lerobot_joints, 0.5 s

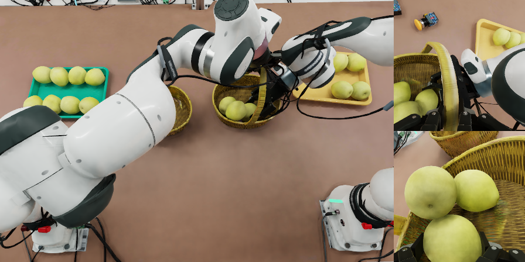R joints -9 27 33 -133 53 137 -109, 362 -185 48, -36 66 -66, 91 8 -41, 78. L joints 82 -45 -128 -80 -49 132 -37, 406 -193 272, 19 -42 -89, -4 -91 42, 21. Camera -53 20 938, 35 1 -94, -1 -100 -1
{"right_j1.pos": -8.8, "right_j2.pos": 27.3, "right_j3.pos": 33.4, "right_j4.pos": -133.1, "right_j5.pos": 53.2, "right_j6.pos": 136.8, "right_j7.pos": -108.8, "right_grip.pos": 88, "left_j1.pos": 82.4, "left_j2.pos": -45.5, "left_j3.pos": -127.8, "left_j4.pos": -79.7, "left_j5.pos": -49.5, "left_j6.pos": 132.5, "left_j7.pos": -36.6, "left_grip.pos": 23}

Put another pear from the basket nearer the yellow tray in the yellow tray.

{"right_j1.pos": -16.6, "right_j2.pos": 12.1, "right_j3.pos": 31.1, "right_j4.pos": -137.0, "right_j5.pos": 47.7, "right_j6.pos": 122.2, "right_j7.pos": -105.6, "right_grip.pos": 43, "left_j1.pos": 82.4, "left_j2.pos": -45.5, "left_j3.pos": -127.8, "left_j4.pos": -79.7, "left_j5.pos": -49.5, "left_j6.pos": 132.5, "left_j7.pos": -36.6, "left_grip.pos": 0}
